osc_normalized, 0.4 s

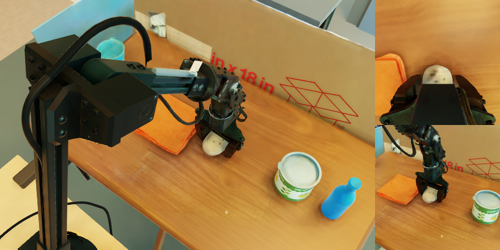R 317 -23 20, 3 -1 -100, -5 -100 1, 50. Camera 16 -184 564, 45 34 -83, 60 -80 0

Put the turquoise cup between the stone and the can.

[0.000, 0.056, 0.251, 0.013, 0.018, -0.004, -1.00]
